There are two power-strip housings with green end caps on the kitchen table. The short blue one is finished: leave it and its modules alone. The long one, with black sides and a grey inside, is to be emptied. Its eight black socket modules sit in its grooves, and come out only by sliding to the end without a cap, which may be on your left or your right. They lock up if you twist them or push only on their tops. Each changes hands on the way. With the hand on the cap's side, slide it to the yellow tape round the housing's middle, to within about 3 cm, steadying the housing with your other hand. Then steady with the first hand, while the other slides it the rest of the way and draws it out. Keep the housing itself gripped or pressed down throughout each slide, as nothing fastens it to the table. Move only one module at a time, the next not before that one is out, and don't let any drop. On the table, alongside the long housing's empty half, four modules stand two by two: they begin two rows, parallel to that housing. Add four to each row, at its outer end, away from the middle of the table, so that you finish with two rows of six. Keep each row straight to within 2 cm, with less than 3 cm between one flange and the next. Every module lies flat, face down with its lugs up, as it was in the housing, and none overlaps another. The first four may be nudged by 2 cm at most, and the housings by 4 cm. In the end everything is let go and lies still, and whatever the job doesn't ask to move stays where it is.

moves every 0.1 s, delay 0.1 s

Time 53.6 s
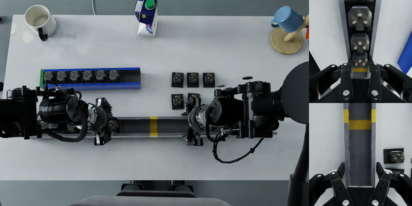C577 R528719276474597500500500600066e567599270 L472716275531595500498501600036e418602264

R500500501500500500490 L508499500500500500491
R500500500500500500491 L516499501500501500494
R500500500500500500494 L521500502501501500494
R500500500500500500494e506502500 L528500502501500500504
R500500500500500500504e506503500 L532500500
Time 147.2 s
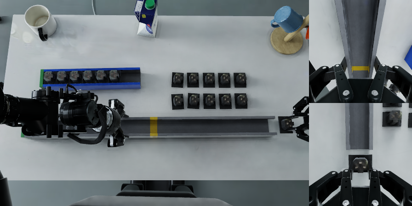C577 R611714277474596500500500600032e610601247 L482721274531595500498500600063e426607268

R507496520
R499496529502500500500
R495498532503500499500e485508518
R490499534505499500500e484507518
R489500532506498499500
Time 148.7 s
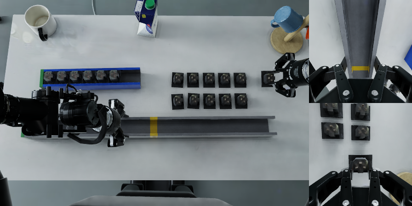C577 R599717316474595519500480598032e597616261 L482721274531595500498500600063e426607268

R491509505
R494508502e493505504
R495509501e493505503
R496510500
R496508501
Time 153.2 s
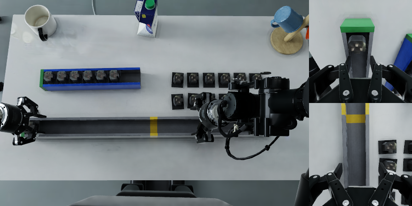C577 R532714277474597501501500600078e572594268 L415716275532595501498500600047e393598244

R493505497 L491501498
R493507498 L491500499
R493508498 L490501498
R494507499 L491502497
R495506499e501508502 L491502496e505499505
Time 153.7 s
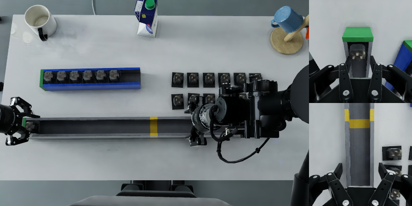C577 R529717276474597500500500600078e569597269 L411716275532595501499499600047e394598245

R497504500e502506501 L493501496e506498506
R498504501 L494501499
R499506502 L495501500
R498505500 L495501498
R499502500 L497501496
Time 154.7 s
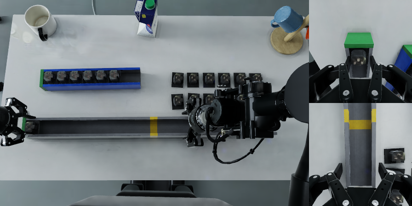C577 R528719276474597500501500600078e569600270 L408716275532595501499500600047e395598247

hold
hold
hold
R500500500499500500494 L501500500500500500494
R500500500499500500494 L501500500500500500494
R500500500500500500487 L501500500500500500487
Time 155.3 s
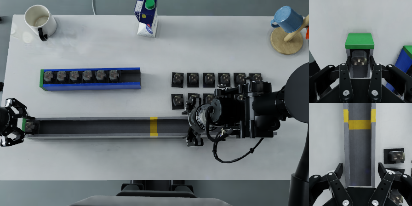C577 R528719276474597500500500600075e569600270 L408716274531595500499500600044e396598247

R500500499500500500487 L501500500500500500487
R500500499500500500487 L505499500500500500487e507496506
R500500500500500500490 L508499500500500500491e509495508
R500500500500500500491 L517499500500501500494
R500500500500500500494 L522499501500500500494
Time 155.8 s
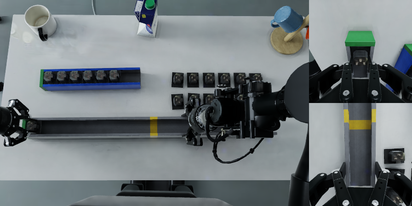C577 R528719276474597500500500600062e569600270 L410716274531595500498500600033e398597249

R500500500500500500494 L530499501500500500504
R500500500500500500504 L534499501
L537499500
L536499500
L537499500
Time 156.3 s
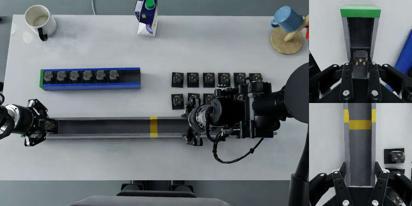C577 R528719276474597500500500600062e569600270 L425716274531595501497500600033e403595253

L536499500
L536499500
L536500500
L536500500
Re505502500 L536499499
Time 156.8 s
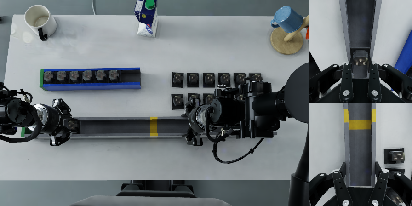C577 R528719276474597500500500600062e569600270 L443716275531595501497500600033e410594258

Re505502500 L536499499e512504508
L536500499e512506508
L537500499
L537500499
L536500499
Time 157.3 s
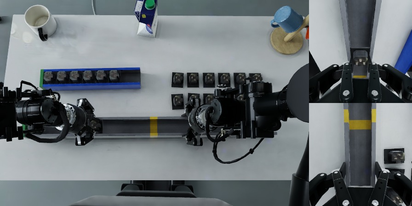C577 R528719276474597500500500600062e570601270 L460716275531595501497500600033e417596262

L536500499
L536500499
L536500500
L536500500
L536500500
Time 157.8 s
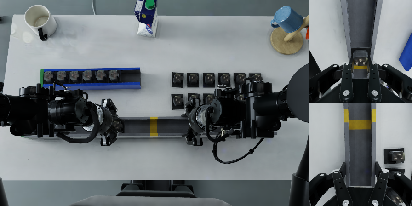C577 R528720276474597500500500600062e570601270 L478716274531595500497500600033e428599267

L537500500e518511506
L537500500e517513505
L537500500
L536500500
L532500500
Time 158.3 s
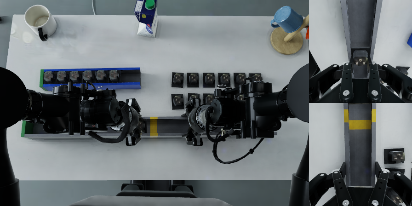C577 R528720276474597500500500600062e570601270 L496716275531595500498500600033e438603269

L528500500
L520500500e507511501
L513500500e501510501
L507500500500500499514
L503500500500500499514
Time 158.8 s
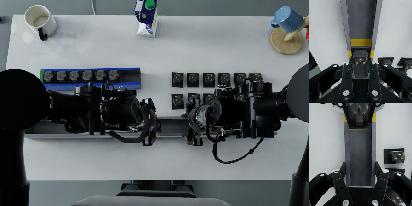C577 R528720276474597500500500600062e570601270 L506716274531595500498500600034e444607270

R500500500500500500516 L500500500500500500540
R500500500500500500516 L498500501500500500535
R498495501500500500512 L493500501500500500522
R496490501 L489500500500500500506
R488487501 L482499499
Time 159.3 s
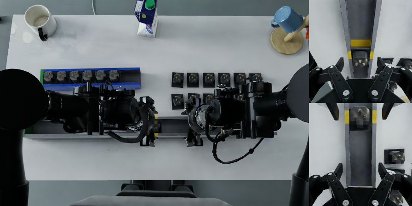C577 R527718276474597500500500600077e570600270 L505716275531595500498500600078e442607270

R482487501 L477499500
R475491500500499500494 L472500502
R471496500500499500494e489506502 L471500502
R481498500500499500487e497507502 L482500501
R484500500500500500487 L485501500e484502498
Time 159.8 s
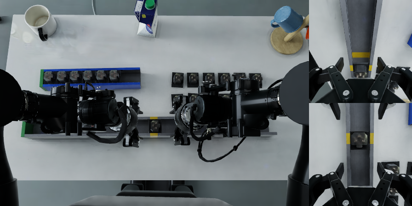C577 R517714276474597500500500600071e565599270 L493716274531595500498500600078e434605269

R483500501500501500487 L483503500e483502498
R481500500500500500487 L482504499
R489501500500500500487 L489502499
R491501500500500500491e501508501 L492503499
R491501500e502509502 L492505499
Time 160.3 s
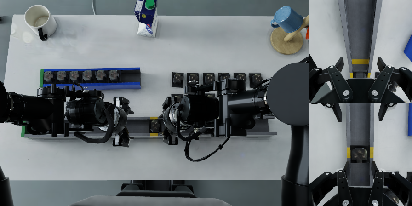C577 R509714276474597499500501600048e562601270 L486717275531595501498500600078e428605268

R491500501 L492505499
R493500501 L493504499
R493500500 L494504499
R495500500 L496503499
R495501500 L497504499
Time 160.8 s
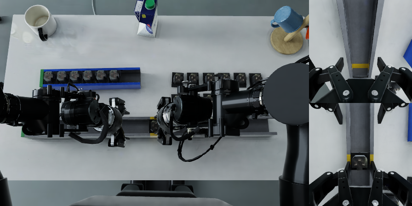C577 R505714276474597500500501600046e561604271 L483719275531595501498500600078e427606268

R494501500 L498506500
R496501500 L498505501
L499502500
hold
hold
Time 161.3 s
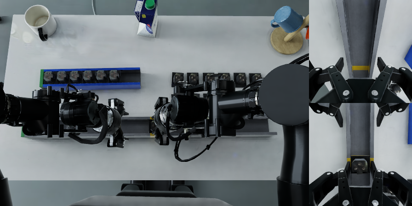C577 R504715276474597500500501600046e559604271 L482721274531595500498500600078e426607268

R501500501500500500494 L500500500500500500494
R501500501500500500494 L500500500500500500494
R501500500500500500487 L500500500500500500487
R501500500500500500487 L500500500500500500487
R505499500500500500487 L500500500500500500487
R509499501500500500491 L500500500500500500490
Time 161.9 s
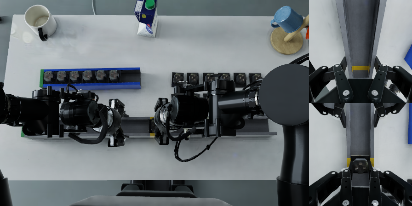C577 R504715276474597499500501600033e560604271 L482721275531595501498500600063e426607268

R516499501501500500494 L500500500500500500491
R521499501500500500494 L500500500500500500494
R529499501500500500504 L500500500500500500494
R534499501e530497497 L500500500500500500504
R536499500e532497495
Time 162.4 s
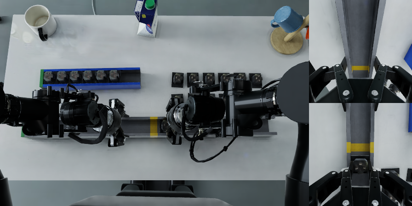C577 R515714276474597500499500600032e567602270 L482721275531595501498500600062e426607268

R535500500
R535500500
R535500500
R535499500
R535499500
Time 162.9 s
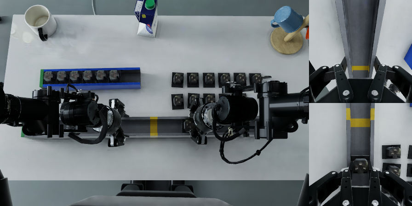C577 R532715276474597500499500600032e581600267 L482721275531595501498500600062e426607268

R535499501
R535499501
R535499501e526498486
R535499501e526499485
R535500500
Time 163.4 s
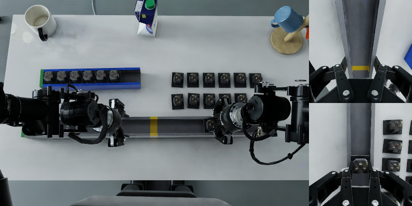C577 R550714276474597500499500600032e592597261 L482721275531595501498500600062e426607268

R536500500
R536500500
R535500501
R535499502
R536499501
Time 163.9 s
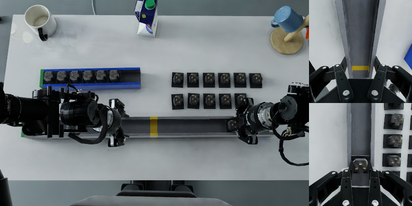C577 R568715276474597499499500600032e601596254 L482721275531595501498500600062e426607268

R536500501
R536500500
R536500500
R536500500
R536500500
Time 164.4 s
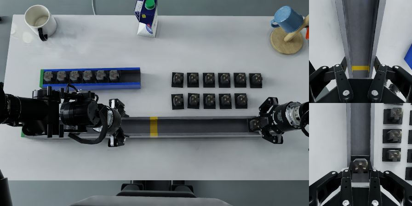C577 R586714276474596500499500600032e607597249 L482721275531595501498500600062e426607268

R536500500
R537500500
R537500500
R532500500
R528500500
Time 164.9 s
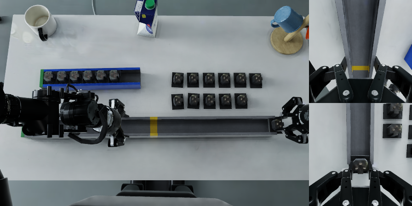C577 R603714277474596500499500600032e610599246 L482721275531595501498500600062e426607268

R521500502
R517499504e494504508
R511497512e490504513
R509496518
R501496524
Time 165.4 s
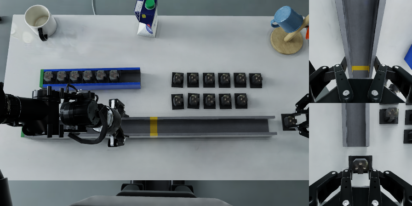C577 R612713280474596500500500600032e608602249 L482721275531595501498500600062e426607268

R496497528
R489498530502499500500
R487501526
R481503522e477506520
R479505519501498499500
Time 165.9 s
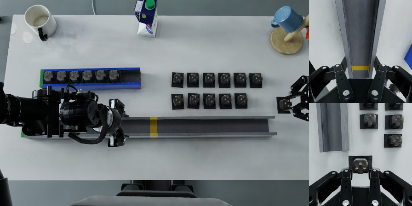C577 R608713294473596502501498600032e601606257 L482721275531595501498500600062e426607268

R477509514
R476513512
R484509505
R488511502
R488514501
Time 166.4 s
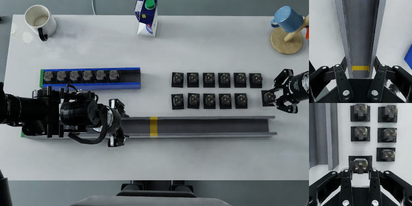C577 R599717300474597503500497600032e594609262 L482721275531595501498500600062e426607268

R486514500
R492509500
R495508500
R496508501
R495508500
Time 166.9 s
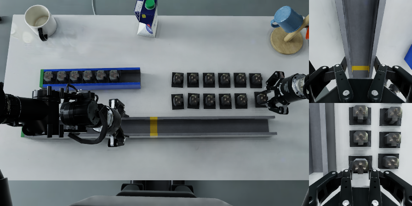C577 R595723300474597503500497600032e592613264 L482721275531595501498500600062e426607268

R496508500
R497507501
R498507501
R498507500
R498504500500500500514
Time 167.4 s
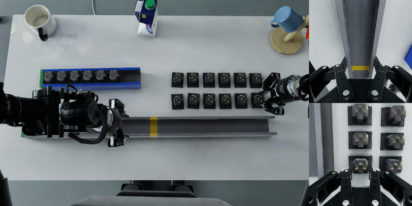C577 R593726300474597503500497600032e591616264 L482721275531595501498500600062e426607268

R499501501500500500514
R499500501501500500510
hold
hold
hold
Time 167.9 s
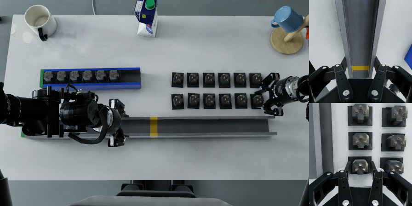C577 R593727300474596503500496600045e591616264 L482721275531595501498500600062e426607268

hold
R502494500 L500500500500500500517
R504489499 L500500500500500500517
R508481497 L499490500500500500512
R509476495 L498480500
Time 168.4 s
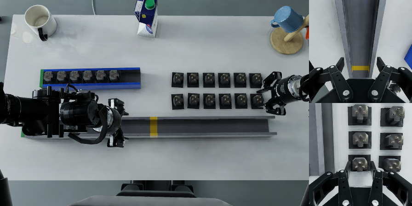C577 R594724300474597503500496600045e592613264 L482720274531595500498500600077e426606268

R513472493 L495472501
R515470490 L492470501
R516472488 L488472502
R515475488 L486475501
R512482489 L486482501
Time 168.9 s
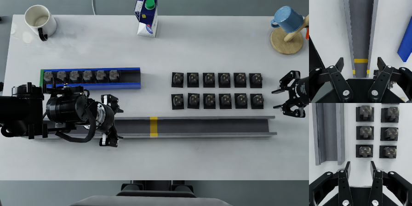C577 R601710295474597503499496600045e596601260 L478708274531595500499500600078e421596264

R509487492 L489487501
R504494496e498496500 L494494501
R501498499e496499503 L498498500
hold
hold
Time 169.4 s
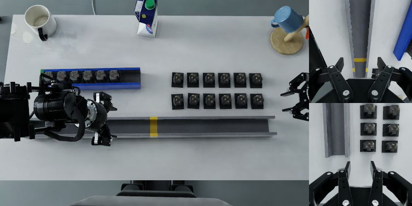C577 R605706292474597503500497600045e597597258 L475704275531595501498500600078e417592261

hold
hold
hold
hold
hold
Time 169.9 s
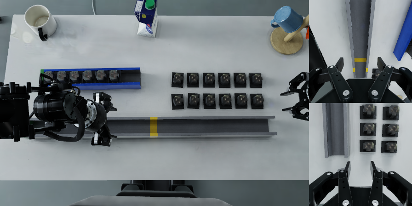C577 R604706293474597503500496600045e597597258 L475703274531595501498500600078e417592261

hold
hold
hold
hold
hold
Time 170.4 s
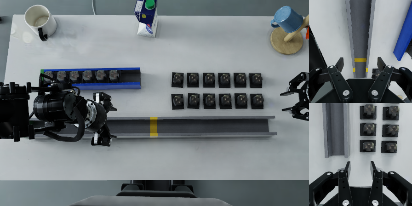C577 R604706293474597503500496600045e597597258 L474703274531595501498500600078e417592261

hold
hold
hold
hold
hold
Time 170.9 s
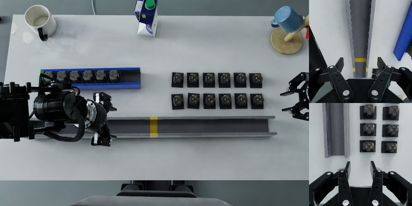C577 R604706293474597503500496600045e597597258 L474703274531595501498500600078e417592261

done
